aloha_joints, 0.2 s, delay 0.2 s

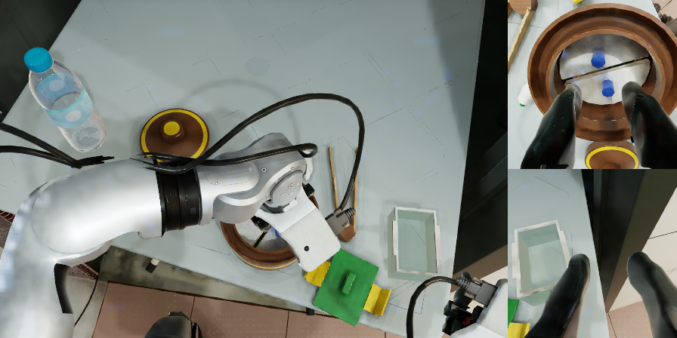R joints 38 -55 -24 -44 74 27 -39, 230 -300 109, 82 -32 -47, -36 -93 0, 25. L joints -98 19 -88 18 -16 21 -71, 294 -41 116, 7 -6 -100, -66 74 -9, 29. Camera 88 -32 681, 43 5 -90, 11 -99 0
[-1.717, 0.329, -1.529, 0.311, -0.282, 0.368, -1.241, 0.41, 0.671, -0.952, -0.420, -0.770, 1.298, 0.470, -0.679, 0.36]

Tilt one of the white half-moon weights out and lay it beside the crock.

[-1.730, 0.278, -1.536, 0.382, -0.267, 0.298, -1.267, 0.40, 0.671, -0.952, -0.420, -0.770, 1.298, 0.470, -0.679, 0.37]
